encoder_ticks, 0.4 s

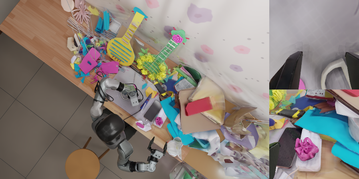R joints 19 -20 -63 -37 35 38 70, 175 -274 185, 88 40 -26, 40 -91 -6, 82. L joints -106 49 -116 -7 -42 19 -40, 241 63 30, -12 -23 -97, -90 44 0, 43. Camera 219 21 1373, 5 6 -100, 74 -67 0
2262,1822,1328,1632,2445,2479,2847,82,847,2611,726,1971,1571,2269,1590,43

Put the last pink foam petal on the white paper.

2262,1822,1328,1632,2445,2479,2847,82,879,2583,750,2174,1681,2215,1459,43
